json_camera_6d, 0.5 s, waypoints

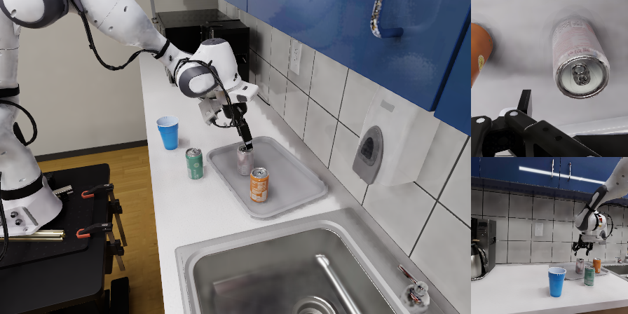R 35 -51 1024, 28 77 58, -25 -52 81, 87. Camera 676, -1 -82 -57
{"arm": {"position": [0.035, -0.051, 1.024], "rotation": [-0.928, 0.369, -0.046, -0.248, -0.524, 0.815], "gripper": 0.087}}

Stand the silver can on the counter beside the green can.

{"arm": {"position": [0.041, -0.001, 1.065], "rotation": [-0.926, 0.370, -0.073, -0.279, -0.543, 0.792], "gripper": 0.087}}
